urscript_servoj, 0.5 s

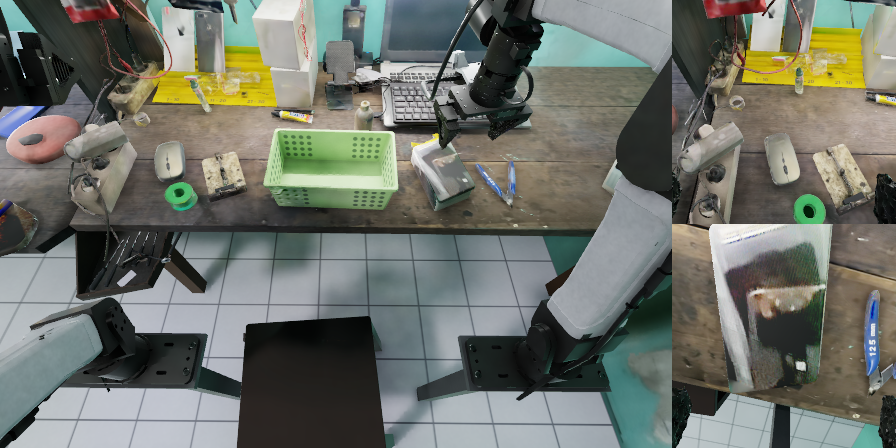R joints 11 109 96 -76 0 -2, 359 -241 132, 2 0 -100, 21 -98 0, 94. L joints 19 52 66 -48 16 11, 276 359 316, 84 1 -54, 0 -100 -1, 94. Camera -79 -7 551, 52 1 -86, 1 -100 0
servoj([0.1849, 1.9075, 1.6838, -1.3194, 0.0028, -0.0370]) # right
rq_move(0) # right
servoj([0.3389, 0.9024, 1.1521, -0.8328, 0.2777, 0.1890]) # left
rq_move(0) # left

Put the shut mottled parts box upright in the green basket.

servoj([0.2105, 1.9952, 1.7555, -1.3342, -0.0015, -0.0255]) # right
